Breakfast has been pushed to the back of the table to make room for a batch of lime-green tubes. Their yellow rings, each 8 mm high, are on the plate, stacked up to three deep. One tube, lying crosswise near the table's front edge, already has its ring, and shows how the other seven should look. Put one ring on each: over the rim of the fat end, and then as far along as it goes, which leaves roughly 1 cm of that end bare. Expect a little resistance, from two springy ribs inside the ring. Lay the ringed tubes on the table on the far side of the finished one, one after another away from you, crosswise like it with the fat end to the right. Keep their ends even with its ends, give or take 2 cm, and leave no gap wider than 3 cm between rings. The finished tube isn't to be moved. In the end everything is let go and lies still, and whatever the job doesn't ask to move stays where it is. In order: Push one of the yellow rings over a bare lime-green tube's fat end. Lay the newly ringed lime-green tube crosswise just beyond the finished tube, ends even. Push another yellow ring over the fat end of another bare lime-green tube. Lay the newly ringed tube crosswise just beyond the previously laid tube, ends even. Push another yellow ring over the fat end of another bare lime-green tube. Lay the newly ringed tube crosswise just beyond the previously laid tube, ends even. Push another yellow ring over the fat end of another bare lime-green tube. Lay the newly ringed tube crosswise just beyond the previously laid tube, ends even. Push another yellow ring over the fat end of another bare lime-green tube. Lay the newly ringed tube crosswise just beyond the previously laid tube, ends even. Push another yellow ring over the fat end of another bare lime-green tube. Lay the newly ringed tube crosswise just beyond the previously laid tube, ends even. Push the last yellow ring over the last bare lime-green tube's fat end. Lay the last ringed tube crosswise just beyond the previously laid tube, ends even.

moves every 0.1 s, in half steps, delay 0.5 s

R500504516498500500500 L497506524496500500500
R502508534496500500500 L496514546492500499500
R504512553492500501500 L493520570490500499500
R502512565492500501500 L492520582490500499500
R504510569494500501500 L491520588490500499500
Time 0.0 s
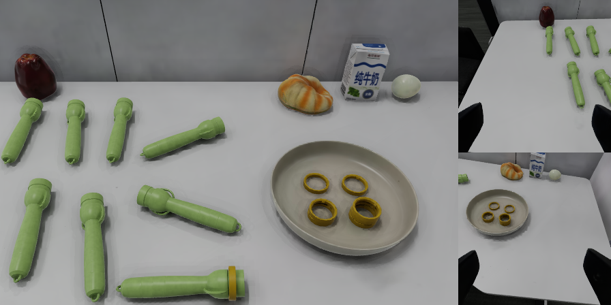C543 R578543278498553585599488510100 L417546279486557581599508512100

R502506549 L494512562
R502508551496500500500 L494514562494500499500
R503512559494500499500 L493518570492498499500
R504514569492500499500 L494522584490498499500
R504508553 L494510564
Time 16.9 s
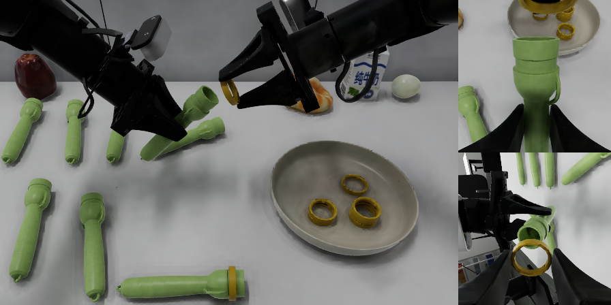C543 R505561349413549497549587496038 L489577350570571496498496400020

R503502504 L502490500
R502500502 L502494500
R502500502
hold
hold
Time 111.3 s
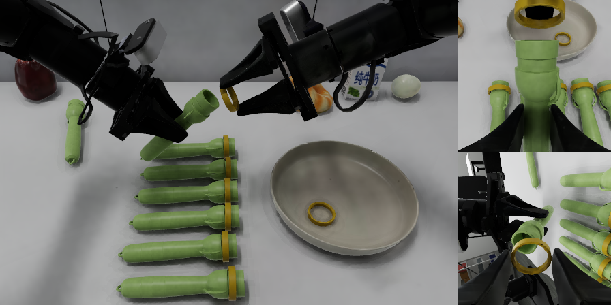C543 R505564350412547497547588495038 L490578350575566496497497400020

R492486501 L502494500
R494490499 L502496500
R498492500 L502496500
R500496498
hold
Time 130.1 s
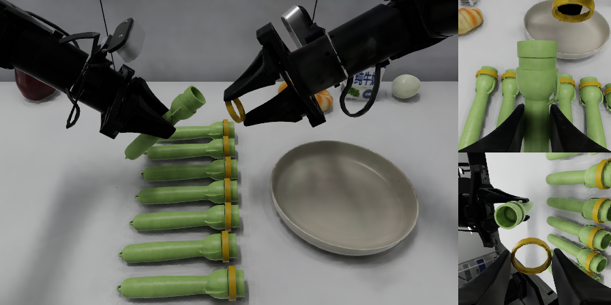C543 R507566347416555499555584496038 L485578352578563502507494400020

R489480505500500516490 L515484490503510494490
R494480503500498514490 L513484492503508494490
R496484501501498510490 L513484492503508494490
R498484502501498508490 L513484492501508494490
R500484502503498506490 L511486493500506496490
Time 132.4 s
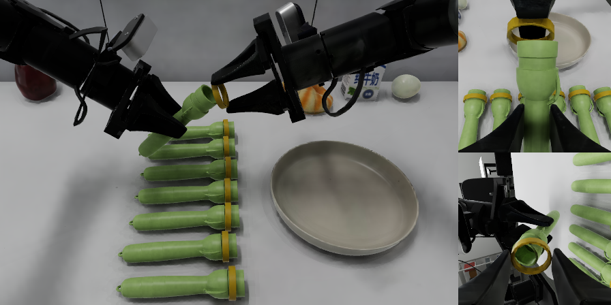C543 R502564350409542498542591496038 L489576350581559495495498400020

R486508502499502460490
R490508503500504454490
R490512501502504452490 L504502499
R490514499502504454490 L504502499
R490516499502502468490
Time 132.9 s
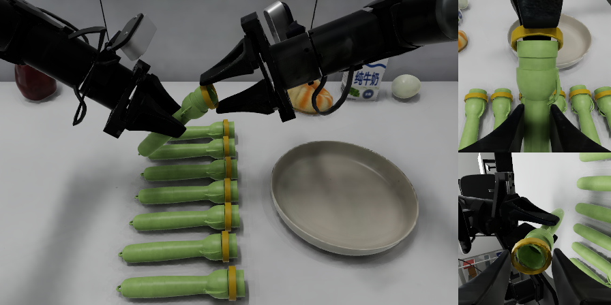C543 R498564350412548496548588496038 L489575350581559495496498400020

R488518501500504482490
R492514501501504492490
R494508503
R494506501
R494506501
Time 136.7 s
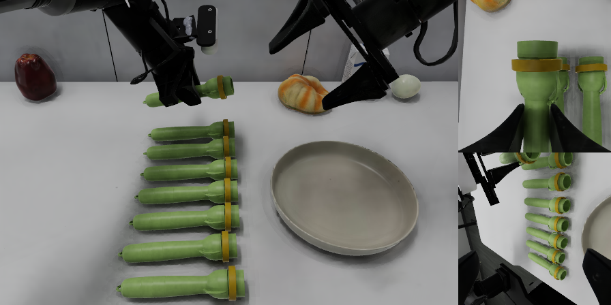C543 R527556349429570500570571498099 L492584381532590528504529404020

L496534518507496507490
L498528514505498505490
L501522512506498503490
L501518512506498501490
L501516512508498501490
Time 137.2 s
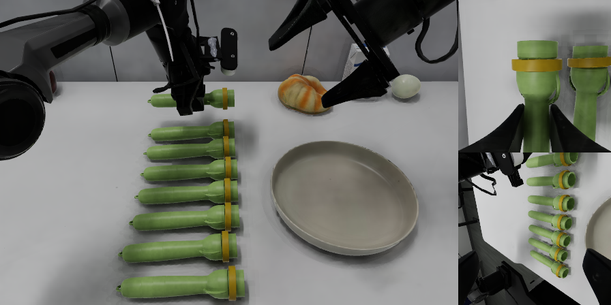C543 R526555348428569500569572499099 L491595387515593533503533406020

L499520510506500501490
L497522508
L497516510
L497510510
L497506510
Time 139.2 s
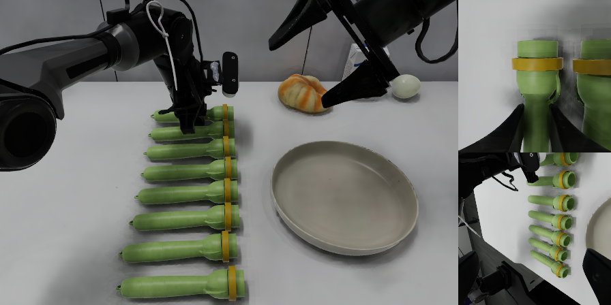C543 R526555348428569500569572499099 L491602388514592536503536407023

L498480486
L495458477
L486420464500500500507
L479388457504502499507
L462382449506502497530
L447390443506502497528
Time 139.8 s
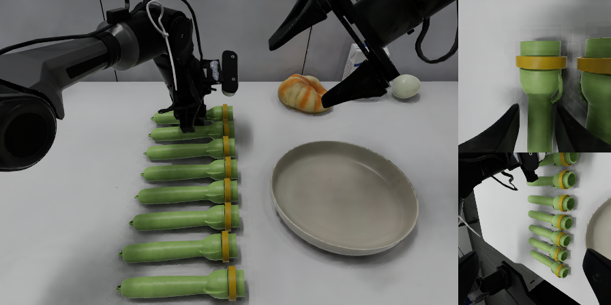C543 R526555348428569500569572499099 L490601387513593535504535406030

L444414451504502499529
L446434461504500499516
L466460480502500498507
L487480492
L496492501
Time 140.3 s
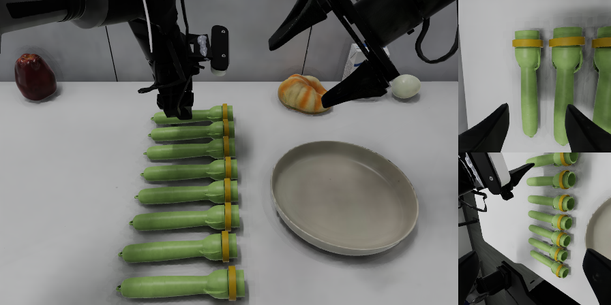C543 R526555348428569500569572499099 L485583377513593535504535406063

L500496500
L500496500
L500494502
L500494502
L500494502
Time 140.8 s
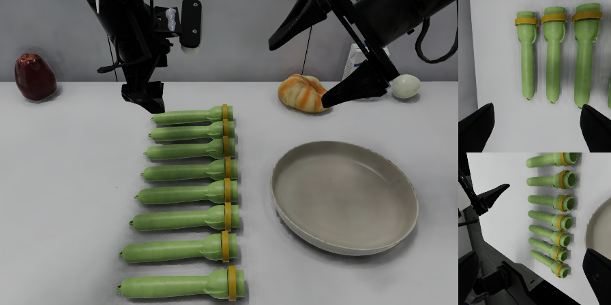C543 R526555348428569500569572499099 L478575372512593536504536407078

L500496502
hold
hold
hold
hold
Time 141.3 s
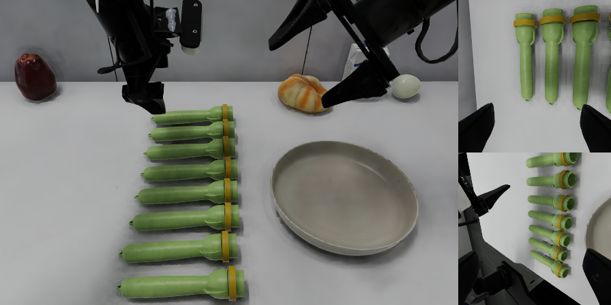C543 R526555348428569500569572499099 L479575372513592536503536407078

hold
hold
hold
hold
hold
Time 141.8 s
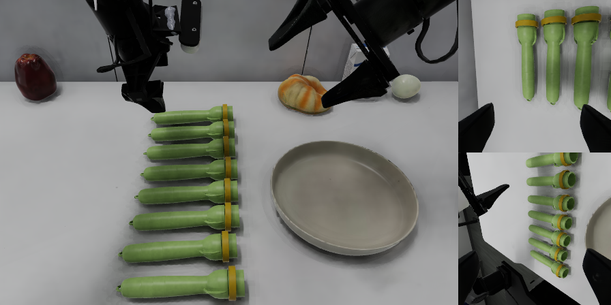C543 R526555348428569500569572499099 L479574372513592536504536407078

hold
hold
hold
hold
hold
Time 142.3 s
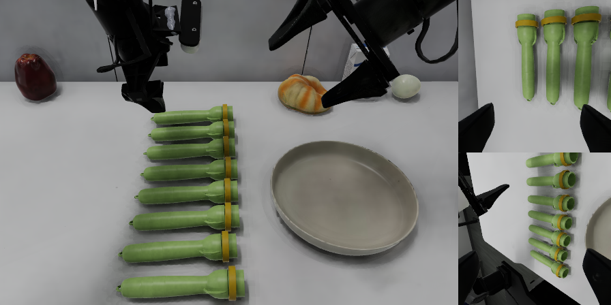C543 R526555348428569500569572499099 L479574372513592536504536407078

done
